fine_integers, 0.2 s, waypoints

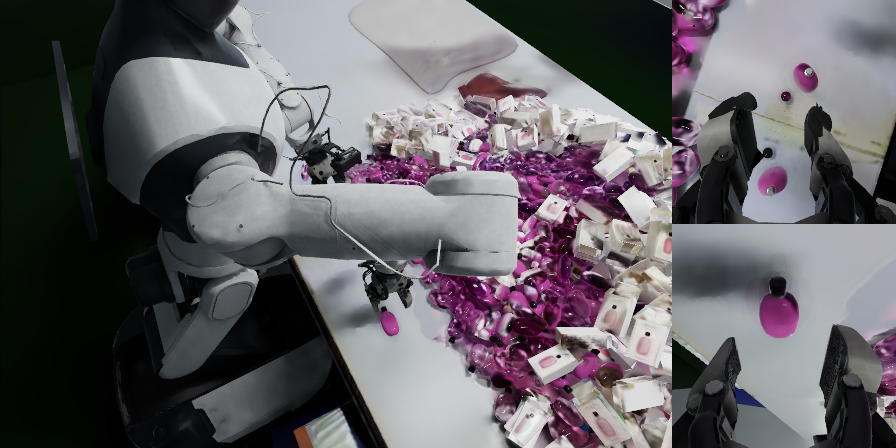R 248 -296 65, -3 -23 -97, 98 -17 1, 63. L 266 -5 131, 22 -67 -71, -95 -32 0, 34. Camera -25 -573 919, 25 52 -82, 90 -45 0
24844,-29629,6528,22797,19131,-2543,6289,26591,-534,13148,20778,-14838,8513,3439

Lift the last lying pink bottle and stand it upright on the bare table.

24660,-29982,6004,22597,19284,-2713,6350,26621,-599,13178,20775,-14842,8495,3472
